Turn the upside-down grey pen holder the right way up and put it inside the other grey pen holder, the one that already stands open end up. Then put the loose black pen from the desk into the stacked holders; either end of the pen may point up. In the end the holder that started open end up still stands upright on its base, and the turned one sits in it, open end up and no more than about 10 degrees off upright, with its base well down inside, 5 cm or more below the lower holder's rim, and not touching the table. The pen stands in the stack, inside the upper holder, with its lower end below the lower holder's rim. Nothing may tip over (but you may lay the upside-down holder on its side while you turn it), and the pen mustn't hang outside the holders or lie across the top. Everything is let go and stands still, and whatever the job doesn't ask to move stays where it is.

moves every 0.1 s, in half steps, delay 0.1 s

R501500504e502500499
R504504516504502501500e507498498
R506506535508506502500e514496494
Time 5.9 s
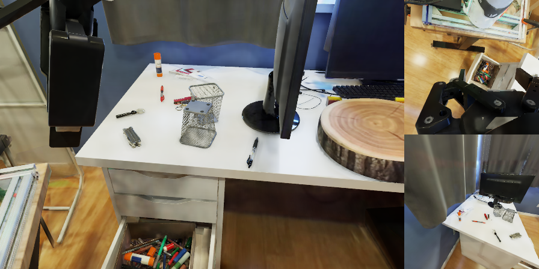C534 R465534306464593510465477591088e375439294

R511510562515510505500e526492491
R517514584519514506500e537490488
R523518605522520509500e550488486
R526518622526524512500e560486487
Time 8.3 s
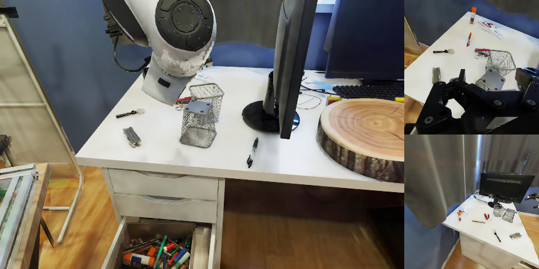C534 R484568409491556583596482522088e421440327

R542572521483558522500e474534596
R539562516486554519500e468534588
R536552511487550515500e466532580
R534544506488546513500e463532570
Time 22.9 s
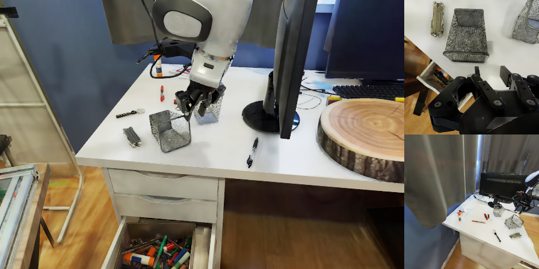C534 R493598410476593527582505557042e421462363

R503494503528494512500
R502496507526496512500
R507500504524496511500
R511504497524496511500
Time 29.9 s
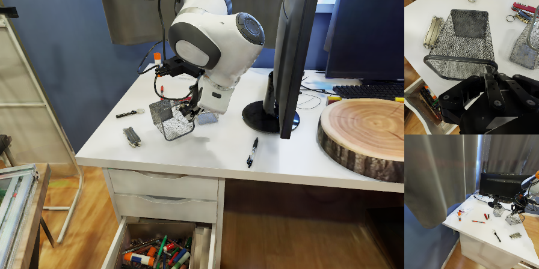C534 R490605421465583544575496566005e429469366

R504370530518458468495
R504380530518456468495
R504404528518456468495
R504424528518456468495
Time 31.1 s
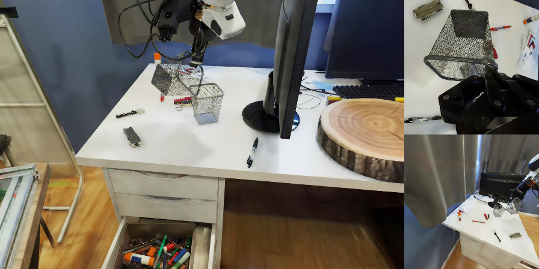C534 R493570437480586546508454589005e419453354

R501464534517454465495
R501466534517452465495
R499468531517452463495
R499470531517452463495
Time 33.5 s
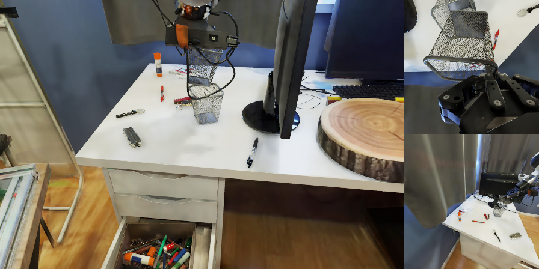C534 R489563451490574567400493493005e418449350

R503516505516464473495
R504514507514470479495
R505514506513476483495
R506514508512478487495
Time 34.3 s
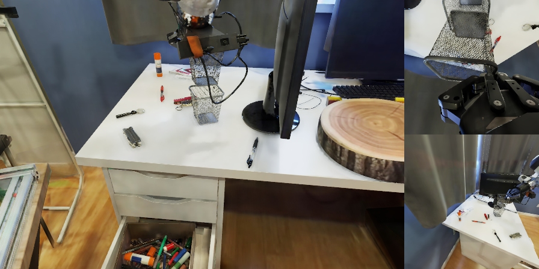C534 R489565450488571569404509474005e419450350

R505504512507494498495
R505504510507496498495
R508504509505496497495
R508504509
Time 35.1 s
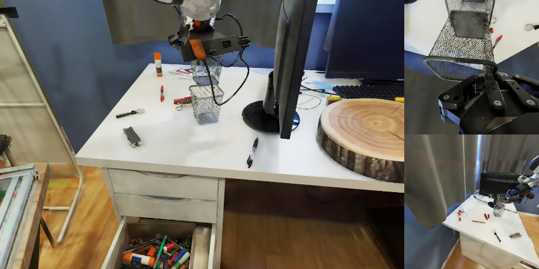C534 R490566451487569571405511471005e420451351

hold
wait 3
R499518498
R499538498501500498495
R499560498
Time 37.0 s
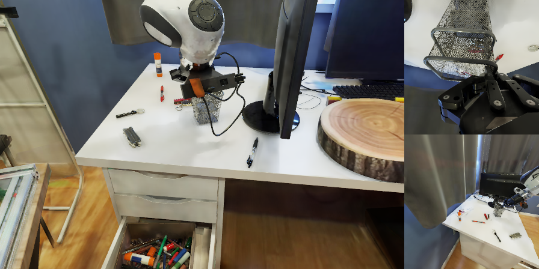C534 R489589451487570571405511472005e424463363

R502516501
R501516502
R501516502
R501514502
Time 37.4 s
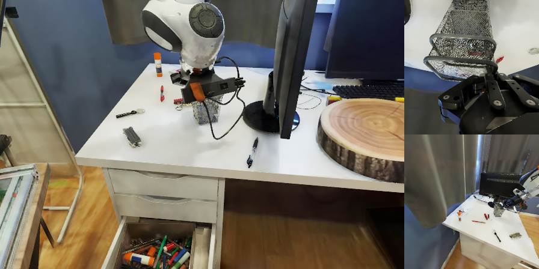C534 R489592451487569571405512472005e425465364

R502510501
R502506501
hold
hold
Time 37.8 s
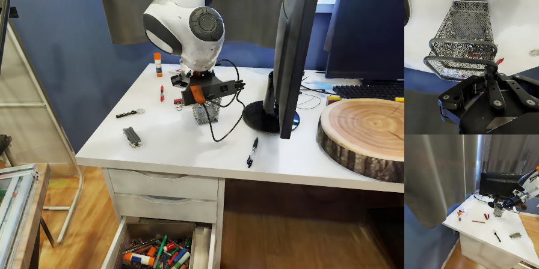C534 R489594451487570571405512472005e425466365

hold
hold
R500498500500498500525
R500496500500498500525
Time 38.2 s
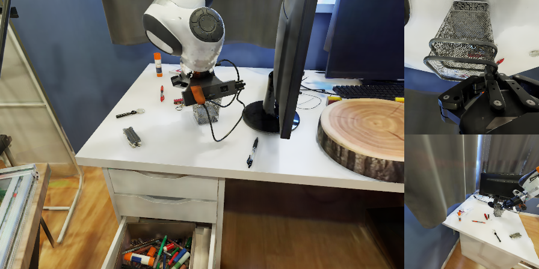C534 R490594451487569571405512471006e425466365

R500496500500500500523
R499500498498500499513
R496492493
R497484491
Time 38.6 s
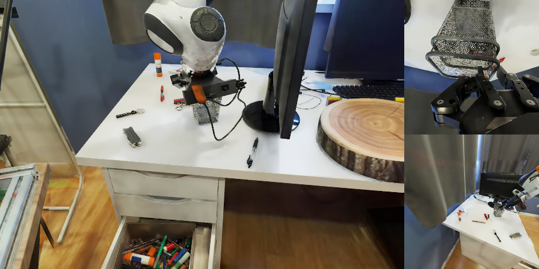C534 R490593452487569571405512471031e425466365

R499456483
R499428475
R501418461495504503500
R499418448494508505500
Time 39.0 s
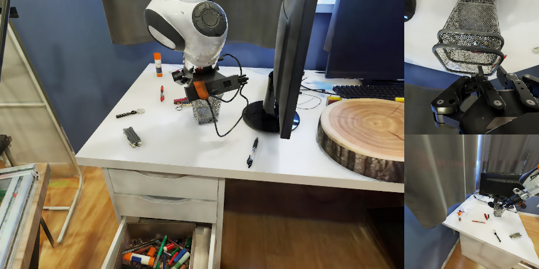C534 R492589452488568572405514471031e425464363

R502448423491520508500
R507480406488528511500
R510506395484532512512
R515520392484534512512
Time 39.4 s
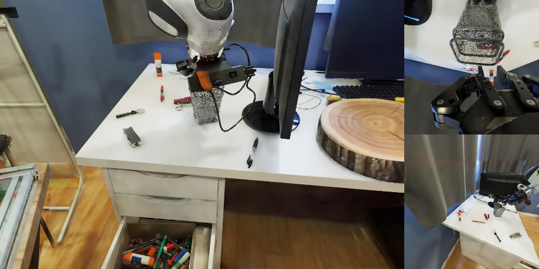C534 R497582445492569572403513478032e425458358

R517520401486534511509
R521518402489534509500
R523516402491536510500
R522512404491534510500
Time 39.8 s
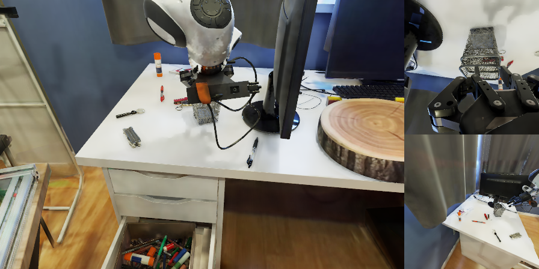C534 R502586432500572569401509491043e425457356

R524512403491534510500
R526514404491536510500
R526514405491536510500
R528518406491534510500
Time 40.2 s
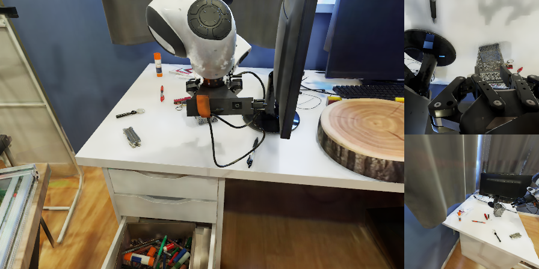C534 R508590420508574567400506506043e427457355

R530522407491534510500
R534528406491534510500
R523524428491526508500
R525532428491526508500
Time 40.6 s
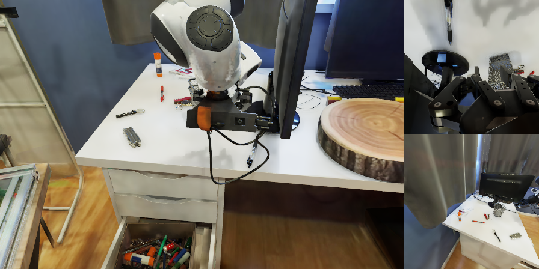C534 R514593408515576564402503519043e429457354

R530538427491528508500
R534546418489532509500
R527540431489526507500
R529540438489526507500
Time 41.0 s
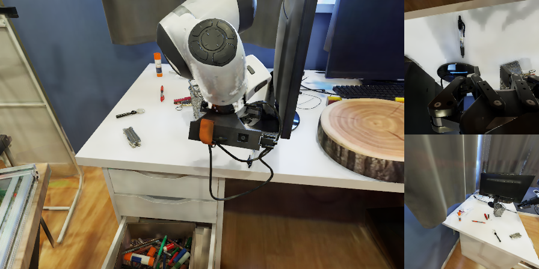C534 R519597399520577560404502529043e431459355

R528538448492524506500
R531536453492524506500
R528530460492522506500
R526530468493518504500
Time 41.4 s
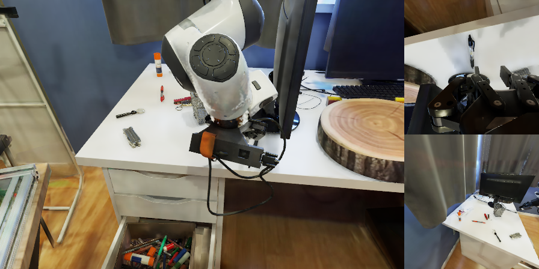C534 R523602392523579557407500537043e434462357

R524526476493514504500
R523526480493512502500
R520522483493510502500
R517522484495510503500
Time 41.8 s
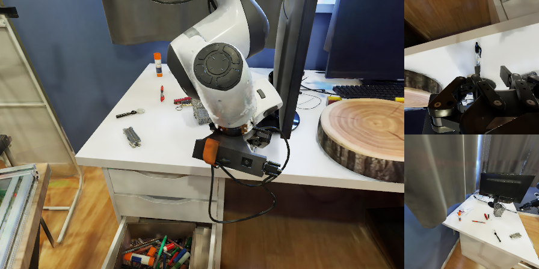C534 R525606390525580555409500541043e436465359

R515522486495508503500
R514520487497508503500
R511516491497506503500
R509514492499506504500
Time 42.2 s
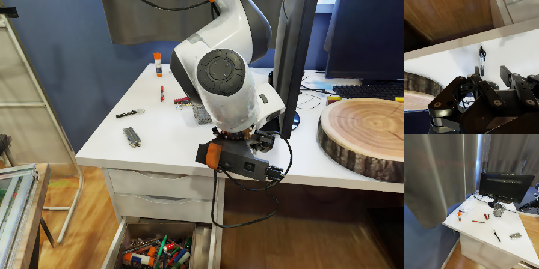C534 R527608389526580554409501542043e437468360

R506510495499506504500
R504508495499506504500
R502504494499506504500
R501504496499506504500
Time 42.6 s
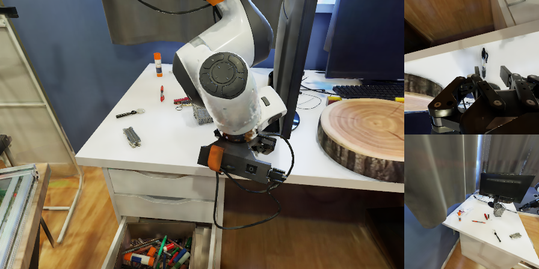C534 R528609389526580554409501542043e437469361

R499502496499506504500
R499502496499506504500
R499502496499506504500
R499502496
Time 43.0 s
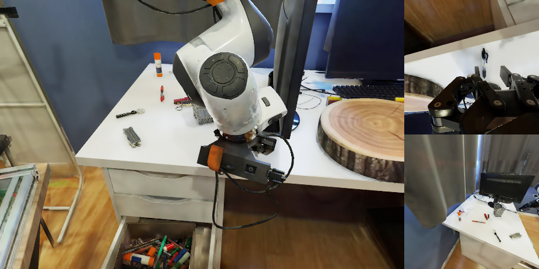C534 R528609389526580554410500543043e437469361

R501502496
R501502496
hold
hold
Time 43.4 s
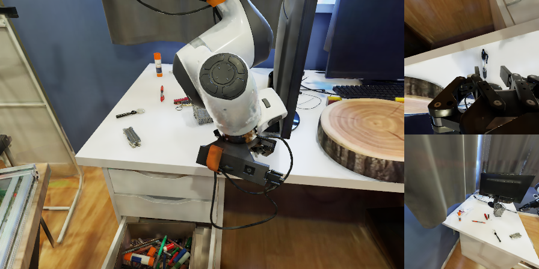C534 R528610388526580553411499545043e437469361

hold
hold
hold
hold
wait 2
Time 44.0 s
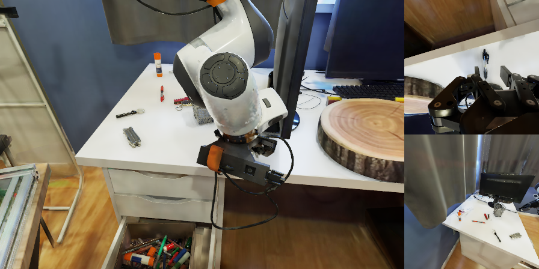C534 R529610388526581553411500545043e437469361

hold
hold
hold
hold
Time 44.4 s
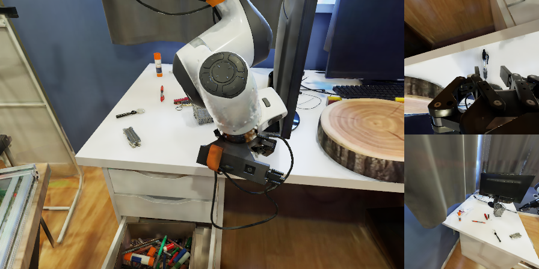C534 R528610388526581553410500545043e437470362

hold
R503512505
R507524511
R511538520
R513546527
R511540526
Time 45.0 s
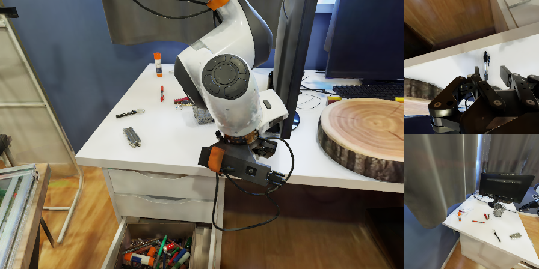C534 R529612389526582552410500544043e437472363

R513536527
R514530525
R514526525
R512522524
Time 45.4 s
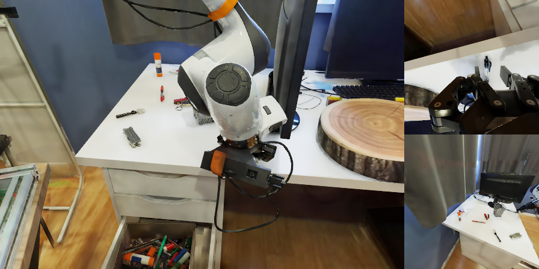C534 R530617391525583551410501543043e438477366

R512520522
R511520520
R510514515
R510514515506502500500
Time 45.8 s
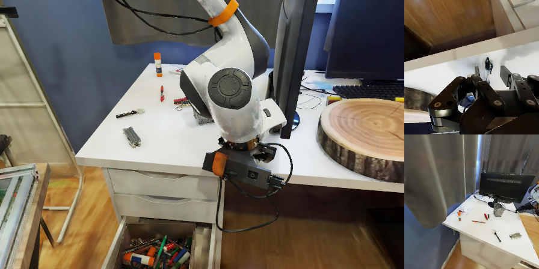C534 R531620393525583550410501543043e439480368

R509514517506502500500
R510512515506502500500
R507508512506502500500
R507506511506502500500
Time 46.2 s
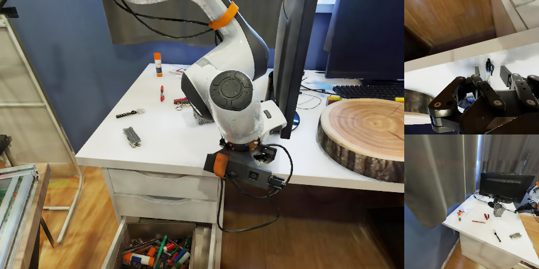C534 R531621394525583550410501543043e439481368

R505504510506502500500
R505502510506502500500
R504502507506502500500
R505500506506502500500
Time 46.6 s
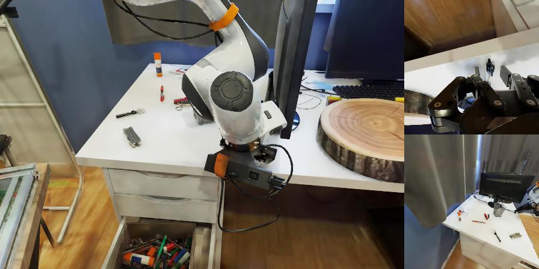C534 R532622395525583550410501543043e439482369

R503500503
hold
hold
R499498504
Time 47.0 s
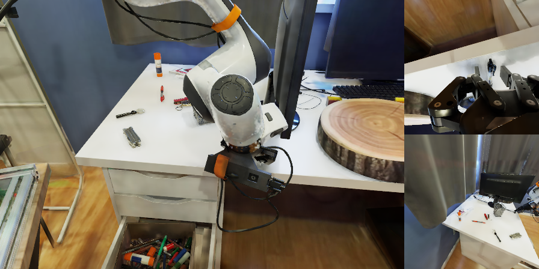C534 R532622395525582552411499545043e440482368

hold
hold
hold
hold
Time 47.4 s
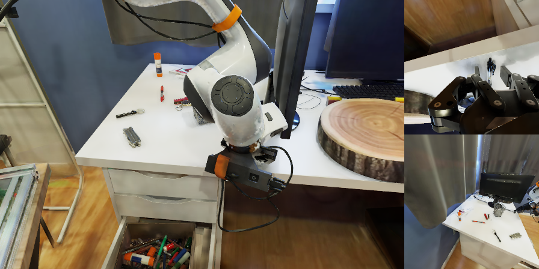C534 R532622395525581552410500544043e441482368

hold
R499500498500500500460
R499502498500500500460
R499502498500500500462
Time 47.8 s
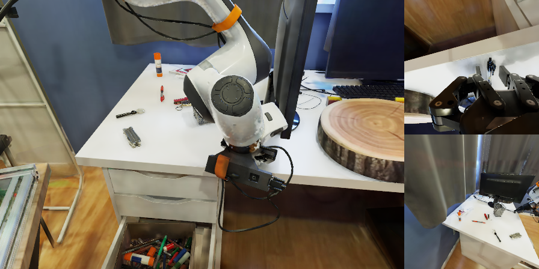C534 R532622396525581552410500544034e441482368

R499502498500500500472
R496502499500500500482
R496502499500500500490
R492492500500500500490
